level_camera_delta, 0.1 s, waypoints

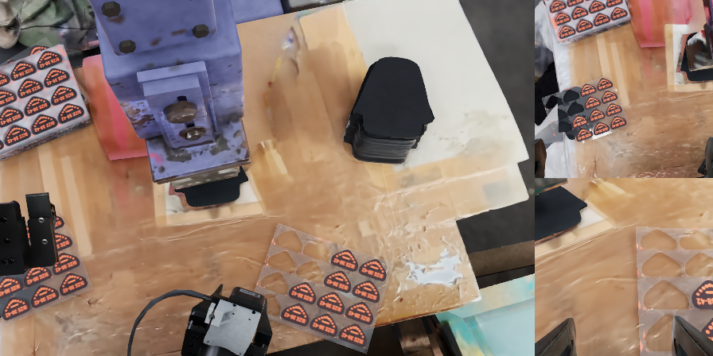R -37 904 88, 23 54 81, 95 4 -30, 59. L -271 649 146, -3 88 47, 100 -1 9, 98. Camera 950, 0 96 28, 100 0 0

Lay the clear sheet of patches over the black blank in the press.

R512496497498504495479
